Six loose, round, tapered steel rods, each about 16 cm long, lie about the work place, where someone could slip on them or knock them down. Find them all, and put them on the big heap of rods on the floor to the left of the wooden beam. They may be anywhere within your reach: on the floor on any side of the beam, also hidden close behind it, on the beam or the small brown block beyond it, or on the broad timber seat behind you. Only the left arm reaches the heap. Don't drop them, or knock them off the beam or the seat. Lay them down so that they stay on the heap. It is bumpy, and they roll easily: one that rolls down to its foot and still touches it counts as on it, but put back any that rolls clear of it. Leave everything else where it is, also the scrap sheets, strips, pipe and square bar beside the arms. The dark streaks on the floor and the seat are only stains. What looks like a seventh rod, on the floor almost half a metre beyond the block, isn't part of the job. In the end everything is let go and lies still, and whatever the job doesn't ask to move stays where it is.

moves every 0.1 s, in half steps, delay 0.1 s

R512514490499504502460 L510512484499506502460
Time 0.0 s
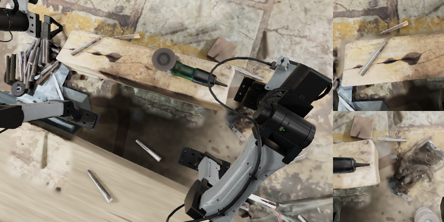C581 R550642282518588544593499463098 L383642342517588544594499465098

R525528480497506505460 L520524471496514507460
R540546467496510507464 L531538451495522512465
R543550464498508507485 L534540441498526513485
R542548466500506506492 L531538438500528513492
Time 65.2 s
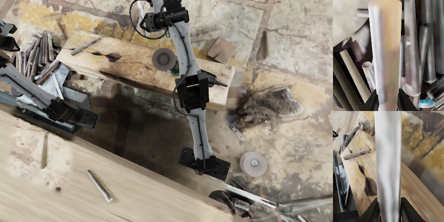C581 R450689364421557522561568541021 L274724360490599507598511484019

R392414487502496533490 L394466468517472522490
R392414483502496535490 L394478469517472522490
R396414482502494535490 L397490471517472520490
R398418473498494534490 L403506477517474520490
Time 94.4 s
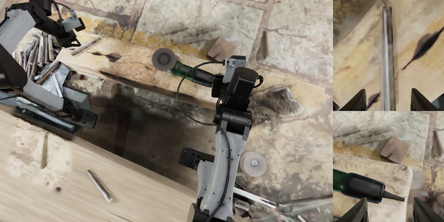C581 R531668303505573568600500492044 L373701357517598509551499414044

hold
hold
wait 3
L497532497
L495556497
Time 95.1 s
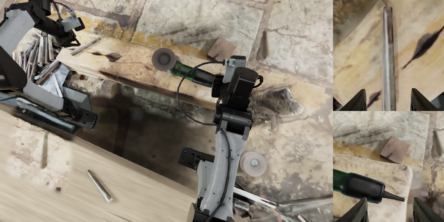C581 R531668303505573568600500492044 L372701356517598510551500414044

L496560499
L497558511
L498554521506500498500
L498554520
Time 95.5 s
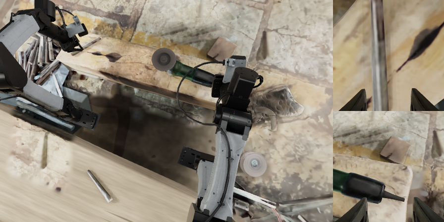C581 R531668303505573568600500492044 L373708354517598508551498414044

L499550517
L501542516
L500536515
L500534515
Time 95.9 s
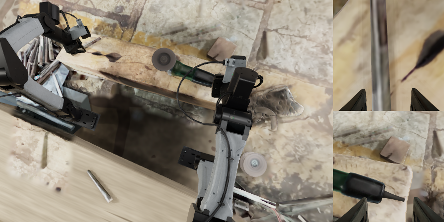C581 R531668303505573568600500492044 L373714354517598509551499414044

L502532512
L503534510
L502530508
L500526506499500498494
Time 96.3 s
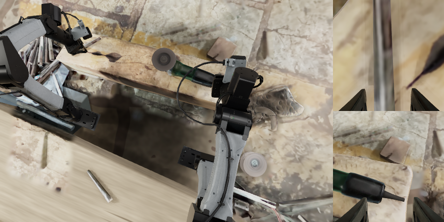C581 R531668303505573568600500492044 L372716355517598510551500414044

L500522506499500498494
L500520506499500498460
L501520504499500498462
L501520502497500497482
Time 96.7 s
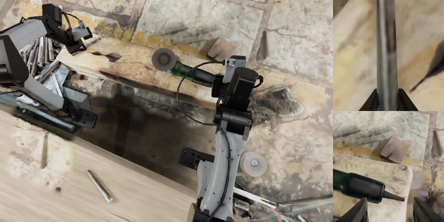C581 R531668303505573568600500492044 L372717356516598510551501414019

L501520502497500497482
L502520501497500497482
L504518501
L504518501
L502518501
L502518501
L502518501
L504518501
L504518501
L504518501
L502488499498500499490
L500460500500500500490
L494436502500498500490
L487412504501496502490
L459408517507484502490
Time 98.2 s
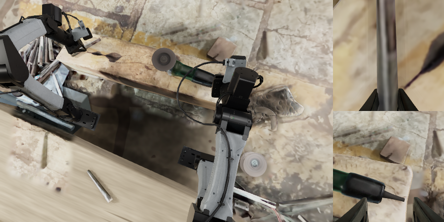C581 R531668303505573568600500492044 L372716354517598507551497414019

L432410525510472505490
L427428522510470505490
L422446520508468506490
L422458520508468506490
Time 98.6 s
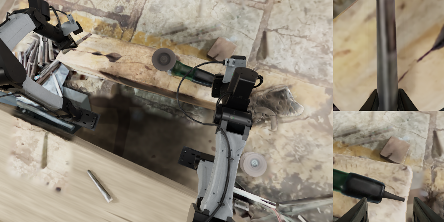C581 R531668303505573568600500492044 L364709356514599508560498420019

L415464524510464505490
L406470529511462507490
L405478531511462507490
L406488533510462505490
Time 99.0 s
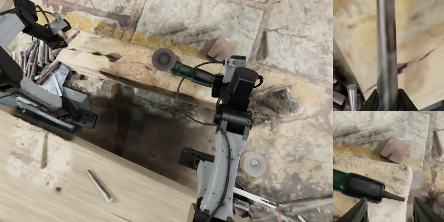C581 R531668303505573568600500492044 L352708356511599511574499432019

L404492534511462507490
L402492536511462507490
L399492539513462509490
L395492540514460510490
